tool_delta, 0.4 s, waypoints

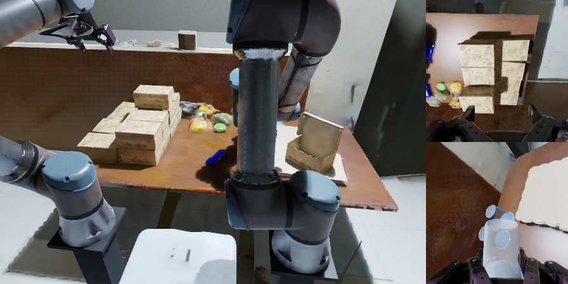R 200 497 1073, 35 65 67, 17 66 -73, 57. L -382 229 916, 6 89 46, -99 1 10, 87. Camera 643, 0 53 85, 100 0 0

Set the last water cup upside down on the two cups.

R564423584498552423460 L500500500500500500501
